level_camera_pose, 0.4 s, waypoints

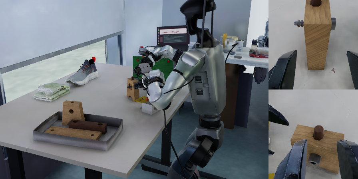R 14 419 1460, -65 46 -60, -67 1 74, 29. L 26 464 1380, -40 47 79, 89 0 46, 47. Camera 549, 0 33 94, 100 0 0
R503605615435546440433501574029 L506616595460547579589500546047

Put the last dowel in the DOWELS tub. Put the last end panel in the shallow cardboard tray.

R503604614435545439432500573030 L506616595460547579589500546048
